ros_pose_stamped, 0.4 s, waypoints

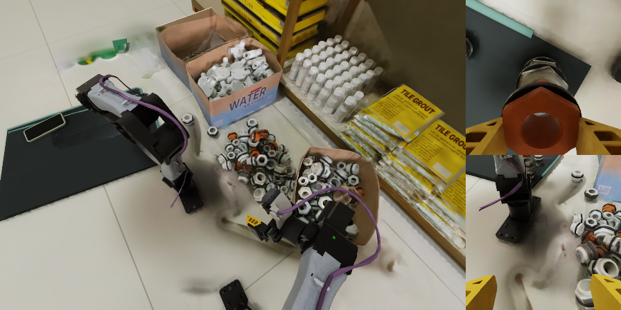R 161 0 225, -31 84 -45, 94 34 -1, 66. L -68 433 143, 15 4 -99, 34 -94 1, 42. Camera 33 -87 784, 22 41 -89, 89 -46 1
right_pose: {position: {x: 0.1611, y: 0.0004, z: 0.2247}, orientation: {x: -0.489, y: -0.696, z: -0.298, w: 0.433}}
right_gripper: {position: 0.0657}
left_pose: {position: {x: -0.0683, y: 0.4326, z: 0.1428}, orientation: {x: -0.982, y: -0.172, z: -0.076, w: 0.009}}
left_gripper: {position: 0.0418}

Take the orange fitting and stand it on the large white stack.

right_pose: {position: {x: 0.1611, y: 0.0004, z: 0.2247}, orientation: {x: -0.488, y: -0.697, z: -0.298, w: 0.433}}
right_gripper: {position: 0.0665}
left_pose: {position: {x: -0.0682, y: 0.4325, z: 0.1270}, orientation: {x: -0.982, y: -0.171, z: -0.083, w: 0.017}}
left_gripper: {position: 0.0366}
